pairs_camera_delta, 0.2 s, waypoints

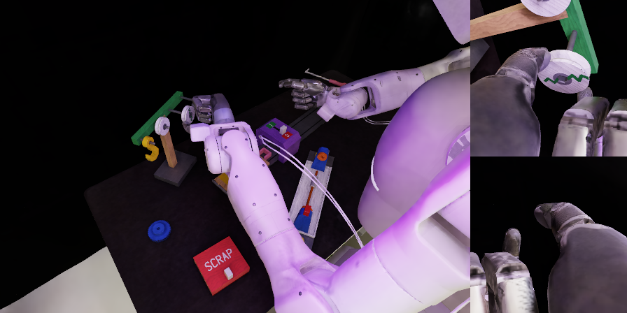R 158 -232 876, -97 3 -26, 26 15 -95, 25, tips -55 -79 196, -50 -108 195, -28 -77 100, -9 -79 93, 10 -87 83. L -122 -113 718, -88 -20 43, 35 -89 29, 43, tips -53 71 198, -54 127 200, -23 75 103, -3 77 97, 16 85 87. Camera 703, -1 -66 -75

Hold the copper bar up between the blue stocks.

R: grip=+1 | L: position x=+0 y=+0 z=+0 grip=-43 thumb thumb_x=+0 thumb_y=+0 thumb_z=+0 index index_x=+0 index_y=+0 index_z=+0
